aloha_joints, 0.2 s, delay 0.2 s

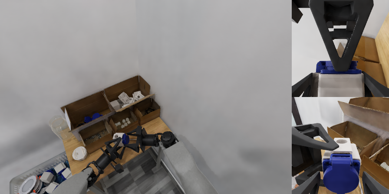R joints -4 -4 25 83 8 -2 58, 486 156 136, 13 96 -24, 99 -13 1, 60. L joints -9 44 -33 -89 -55 -20 -38, 473 186 133, 73 -67 15, -2 -24 -97, 64. Torso joints -205. Base. Camera 158 57 836, 67 1 -75, 1 -100 0
[-0.153, 0.761, -0.570, -1.558, -0.954, -0.354, -0.656, 0.71, -0.066, -0.062, 0.438, 1.454, 0.135, -0.042, 1.007, 0.66, -0.205, 0.000, 0.000, 0.000]

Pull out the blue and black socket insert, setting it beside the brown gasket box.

[-0.153, 0.761, -0.570, -1.558, -0.954, -0.354, -0.657, 0.26, -0.067, -0.062, 0.438, 1.450, 0.135, -0.042, 1.007, 0.68, -0.205, 0.000, 0.000, 0.000]
